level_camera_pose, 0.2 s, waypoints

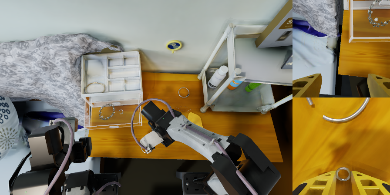R 68 795 121, 1 100 0, -59 0 81, 17. L -234 633 73, -4 88 47, 100 1 8, 53. Camera 807, 0 94 34, 100 0 0
R517699280501600500441500581017 L441658268496588547600501508053

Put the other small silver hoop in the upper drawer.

R517694280505600496442506581012 L442658268496588547600500507054
